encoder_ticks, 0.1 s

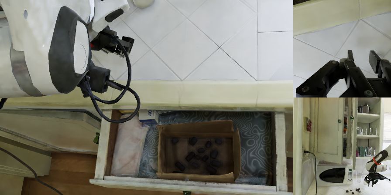R joints -2 10 -18 -125 5 145 18, 564 -209 83, 15 -6 -99, 67 74 6, 33. Camera 174 -311 711, 38 11 -92, -35 -90 -26
2025,2167,1838,630,2106,3703,2258,33

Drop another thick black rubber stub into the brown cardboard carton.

2085,2266,1846,750,2101,3689,2468,33
